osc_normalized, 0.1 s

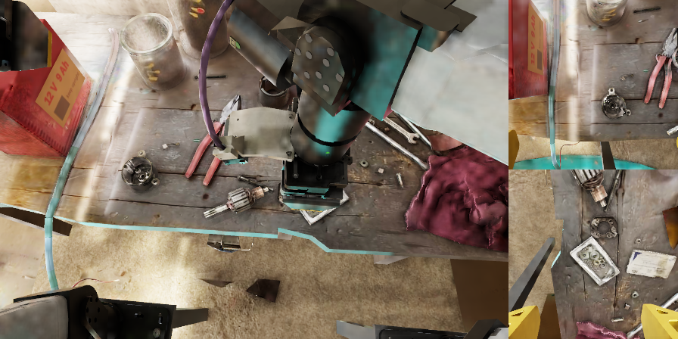R 214 -29 187, 6 7 -100, 100 0 6, 60. L 273 307 311, 45 -1 -90, -1 -100 0, 93. Camera 54 3 547, 39 8 -92, 9 -100 -5

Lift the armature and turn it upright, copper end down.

[-0.013, 0.109, -0.066, -0.034, 0.022, 0.138, -0.29, 0.000, 0.000, 0.000, 0.000, 0.000, 0.000, -1.00]
